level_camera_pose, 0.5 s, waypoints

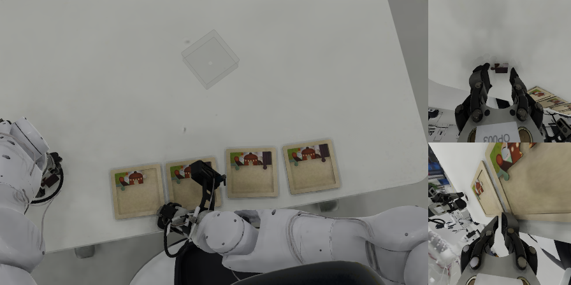R -112 1376 192, -63 71 32, 63 71 -32, 6. L -359 1371 267, -2 100 -1, 75 3 66, 40. Camera 1392, 0 97 24, 100 0 0
R472844298437571532563571468006 L410843317498600499575503566040

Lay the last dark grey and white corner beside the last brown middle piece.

R472844298437571532563571468007 L410843316498600498575503566041
